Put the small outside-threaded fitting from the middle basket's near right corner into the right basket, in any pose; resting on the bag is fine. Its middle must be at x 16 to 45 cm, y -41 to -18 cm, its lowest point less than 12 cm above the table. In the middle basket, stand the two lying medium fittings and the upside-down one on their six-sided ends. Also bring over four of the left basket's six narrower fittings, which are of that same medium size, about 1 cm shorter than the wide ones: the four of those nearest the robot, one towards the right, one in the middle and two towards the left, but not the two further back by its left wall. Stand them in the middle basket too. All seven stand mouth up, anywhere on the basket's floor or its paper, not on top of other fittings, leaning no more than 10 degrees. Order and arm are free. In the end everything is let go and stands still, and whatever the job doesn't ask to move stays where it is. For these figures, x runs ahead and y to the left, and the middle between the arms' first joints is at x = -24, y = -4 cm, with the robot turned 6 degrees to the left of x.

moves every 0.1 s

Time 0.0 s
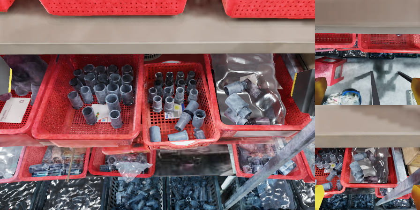C555 R570568307502554584600497500094 L430568303498589546600502502094

R495505493 L499501493
R490510487 L499502486
R476523486500499500500 L501506478502501500500
R464530488500498500500 L501506473504501501500
R461536495499499501500 L507513481508502501500
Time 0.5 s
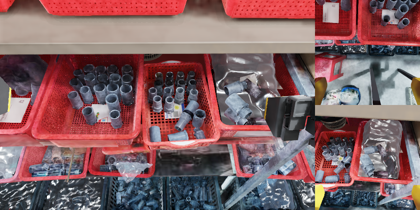C555 R558576302494555583600496509094 L430573296497589545600502503094

R465536500498502501500 L513519492511503500500
R467539504496505501462 L522530503512504499460
R466540505496505501462 L529536511514504498460
R465540507496506502483 L532538515514503497472
R464542508496505501500 L529538515512501497490
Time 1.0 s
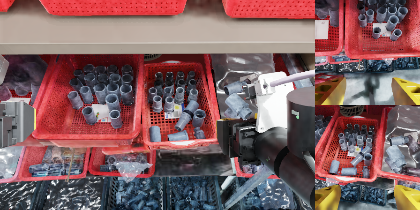C555 R538594304487559579598497518057 L440587300501578563600502496048

R465539508497505501500 L526536516512500498500
R467537507497505501500 L524535517512499499500
R477527505498505501500 L523535517511499499500
R485519503499505501500 L522536517510498499500
R494506503501505502500 L516529513507498499500
